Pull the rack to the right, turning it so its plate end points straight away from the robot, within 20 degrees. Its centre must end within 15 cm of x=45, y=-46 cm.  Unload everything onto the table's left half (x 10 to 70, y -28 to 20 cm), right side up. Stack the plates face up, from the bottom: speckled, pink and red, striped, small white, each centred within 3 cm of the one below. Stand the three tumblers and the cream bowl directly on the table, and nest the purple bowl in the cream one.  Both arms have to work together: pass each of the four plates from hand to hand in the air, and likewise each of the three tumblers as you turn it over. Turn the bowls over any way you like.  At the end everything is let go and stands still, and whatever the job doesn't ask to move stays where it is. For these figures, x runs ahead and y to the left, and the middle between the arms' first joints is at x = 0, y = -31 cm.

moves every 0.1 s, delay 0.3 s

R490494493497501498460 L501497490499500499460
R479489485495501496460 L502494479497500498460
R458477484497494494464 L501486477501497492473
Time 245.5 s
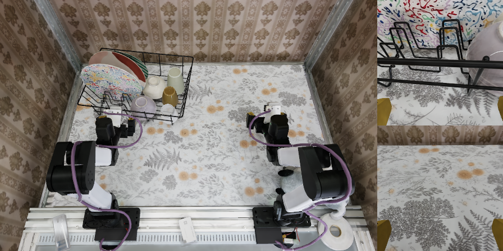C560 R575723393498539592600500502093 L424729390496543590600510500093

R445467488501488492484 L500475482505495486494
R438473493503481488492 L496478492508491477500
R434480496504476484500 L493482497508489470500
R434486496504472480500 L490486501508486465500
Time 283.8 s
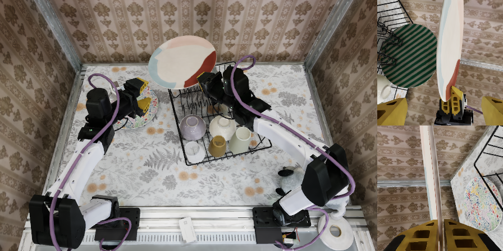C560 R506671395440531574529594484003 L465673383564518575500403523063

R502500498
R501502498
R501504499
R501506500
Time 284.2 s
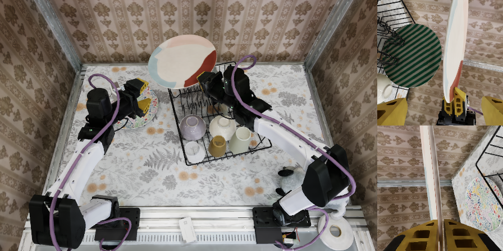C560 R507670395440530574529595485003 L465674382564519575500403524063

R501506500
R501506500
R500506500 L506495510506499499500
R501506500 L511491520512497499500
R500506500 L519495529512497498500
R500505500 L522499533511497498500
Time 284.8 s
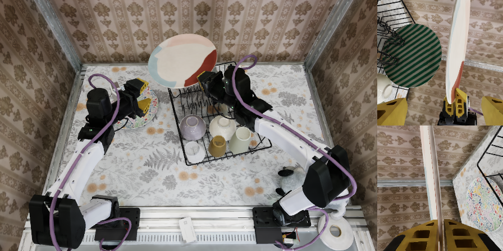C560 R507670395440529574528595486003 L465674383564519575500403524063

R500503500 L521499530508497498500
R500502500 L518495526506498498500
R500502500 L511488518506498498500
R500502500 L506486512505498498500
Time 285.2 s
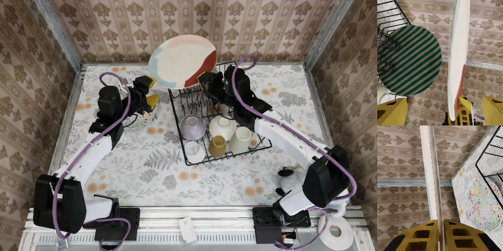C560 R507670395440530574529595485003 L472678390564516575501402520063

R501502500 L502489507504498498460
R501502500 L502492505503499498460
R500502500 L501494504503499498460
L501495504502499498475
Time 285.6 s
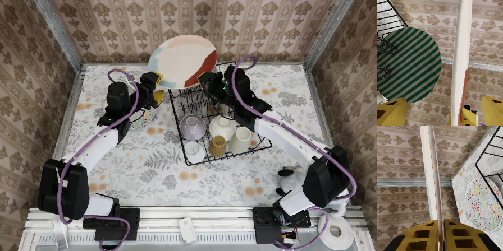C560 R507670395440530574529595485003 L475678394564515576501402518063

L501494503503499498486
L501497503
L501499503503500501500
L501500502502500502500
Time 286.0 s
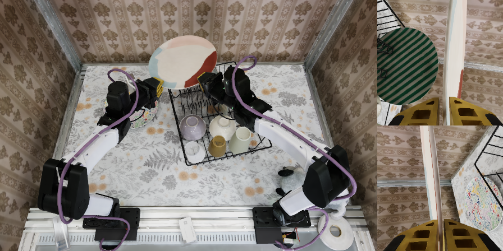C560 R507671394440531574528595484003 L476677395564513576499402518003

R500502500501499498539 L500501501502500502498
R499502499501499498539
R502502496499500499525 L499502500500500502498
R506504492496501500500 L497495498
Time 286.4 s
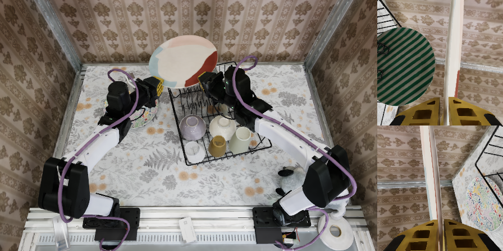C560 R507671395440530574527595483003 L476676395564511576497401517002

R515502483497502498500 L484499497500499500498
R523501475498502496500 L470503496498497501498
R527505477502503488494 L449508495497494502498
R527514483505504481494 L431513493496491502498
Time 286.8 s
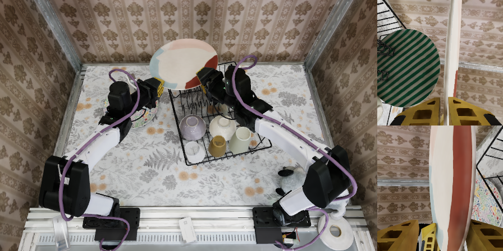C560 R508670394440529575531594487041 L476678396563514576501401517002

R526535492505505471500 L427512486498491502498
R524552497504505465500 L431508482501493501498
R522555498505505461500 L437510479504493502498
R523551497506504460500 L440513478505493503498
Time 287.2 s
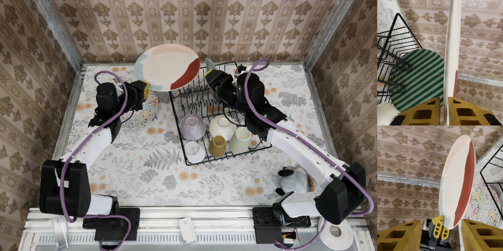C560 R515663387442524578537593499035 L458686398553522582504403524002

R524545495507504459500 L450520481507492505498
R525543495507504459500 L458520487510491506498
R525542495507504459500 L477526493512492506498
R525542496507503459500 L488535499512491506498
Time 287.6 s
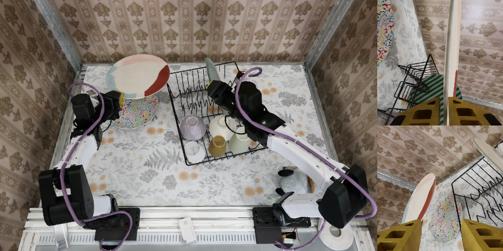C560 R520673387453531583566574509035 L434696393538529588504404529002

R526540497507503459500 L493543501509493504498
R525535497508503460500 L494542501508494502498
R523531497508502461500 L496527501509497501498
R522530497507502462500 L497515502510500500498
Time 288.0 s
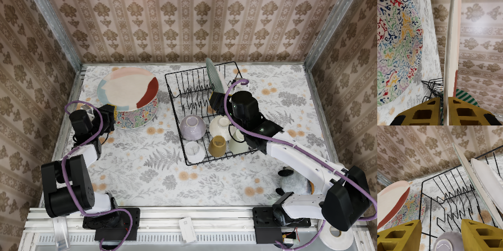C560 R525681385465536586587547516035 L426710390529530591507405530002

R519530501504502467500 L498499502510500500498
R517530505502502471500 L498491501509501499498
R512529510498503479500 L501486500509501498498
R508532514495505485500 L501487499507501498498
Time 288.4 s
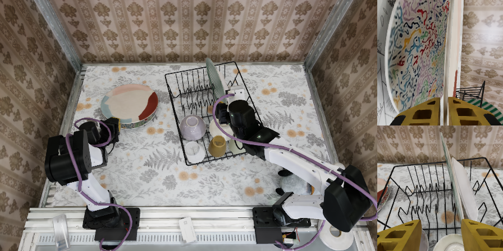C560 R530689384477539589597508521035 L424732388524538589507408537002

R506531513493505490500 L502489497505501497498
R506523510494506495500 L502489497505501497498
R507512508497506498500 L502489497505501497498
R506508507497506500500 L502489497505501497498
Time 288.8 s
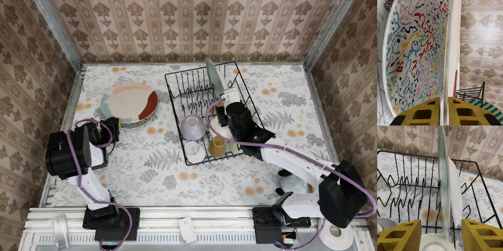C560 R532694386485540590596483524035 L424733390524535591508406534002

R506509506497506500500 L502490497504501497498
R506510506497506500500 L502490499504501497498
R506511505497506500500 L501491500503501498498
R505510504497505500500 L501493500
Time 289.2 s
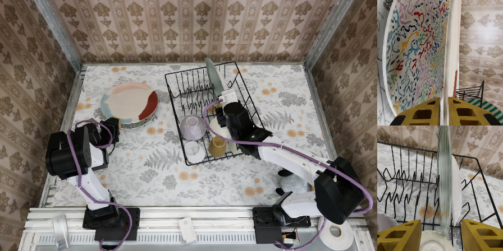C560 R532696386486541590595481524035 L424733389523534591509406533002

R504506502498503501500 L500496500
R503503501498502501500 L500497500
R502503499 L500497500
R500503499 L499498500
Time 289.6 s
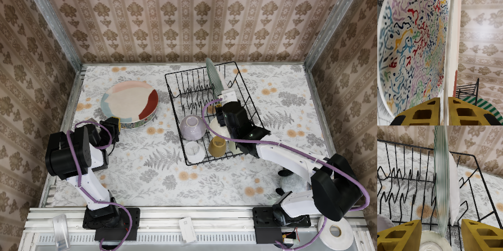C560 R533698388489542590596480521035 L425731389525531592507405531002

R500505498 L499498500
R500505498
R500504498
R500502498
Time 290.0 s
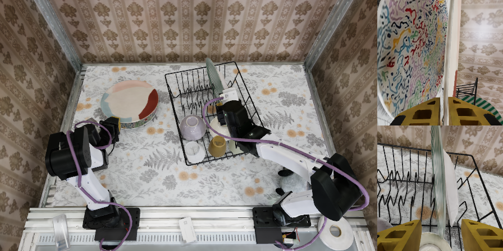C560 R534697388490542590596482519035 L425730389525531592506405530002

R499502499
hold
hold
hold
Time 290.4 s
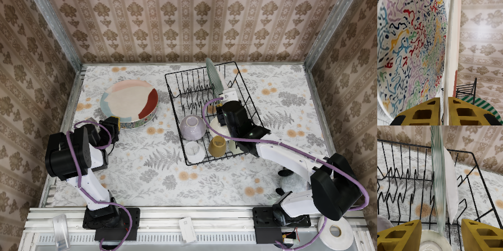C560 R534698388491544590596481519035 L424730389525530592507405530002

R501502504500501500500 L499504502502500501498
R502503509499502500500 L498506504504501502498
R502505514499502499500 L497515505504501503498
R503503517499503499500 L497526504502501503498
R502504518499503499500 L499528503500501502498
R500505518499503499500 L500523502
R499506519 L500513503502501502498
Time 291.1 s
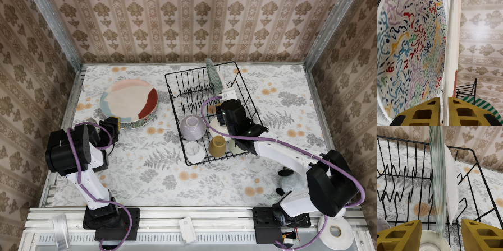C560 R534700390492545589596480519035 L424731389525528593507404527002

R500507519499503499500 L500511502501500501498
R500504516 L500514500497500501526
R500500512 L500518499494500500526
R501498507 L500525495486499500518
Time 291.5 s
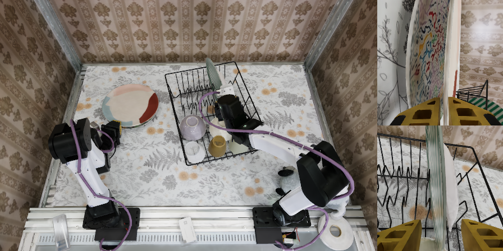C560 R534704396496548588596478516035 L424738389525530592508405529002

R501496505 L501532492478499500500
R500496505 L501531490472499502500
R500495505 L500530489468499504500
R500495505501501501465 L499528488467499506500
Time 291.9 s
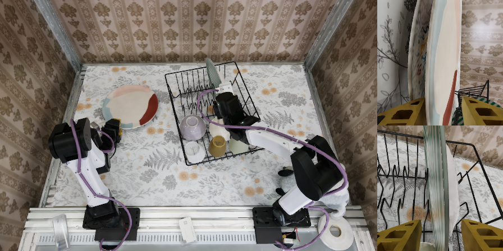C560 R534706398498549587596477515035 L424739389525530592508405529027

R500495504501500501465 L500529486465499507500
R500497503501500501486 L502528485466500508500
R500498501 L501525484467500508500
R500492500502500499500 L500520486472500508500
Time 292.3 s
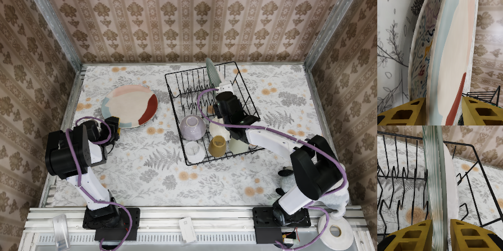C560 R534705399498549587597478514008 L423738389524547585511412546027

R501486500503500500500 L500515488476500507500
R502466498507499501498 L500513489483500506500
R502446497511498502498 L500511489488500504500
R503421495516498504498 L499510486490499503500
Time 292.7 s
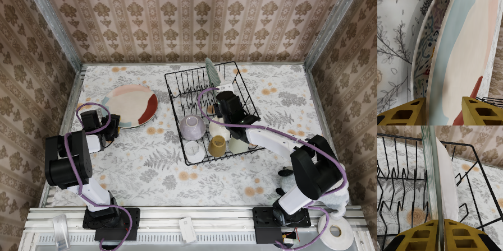C560 R534705399498549587597479514003 L423738389521564574516423562027

R504396494522497505498 L498509484492499503500
R504383496526497507498 L497507476492497502500
R504381497527498509498 L497507466490497502500
R501397497524499513498 L503497460490498500536
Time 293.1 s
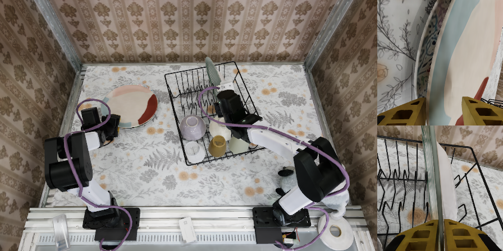C560 R534701398496548587596479516003 L423738389520568570518427566027

R498422495517499516498 L506485460490498498536
R492452494508498523498 L516470469495502495520
R485468493502496529498 L525466473497504492500
R479474492499495536498 L535467478499508488500
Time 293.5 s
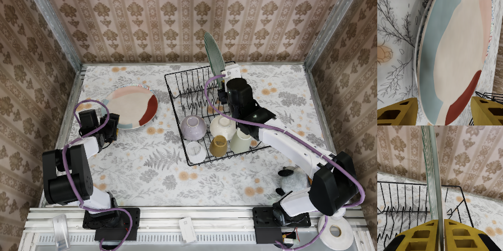C560 R533675399490532594597482516003 L423731384518566573519425563053

R475477492497494540498 L541464484501510485500
R473478492495494542498 L545461488503513484500
R471479492493493543498 L545457490504513484500
R470480493492493543498 L544454491505514484500
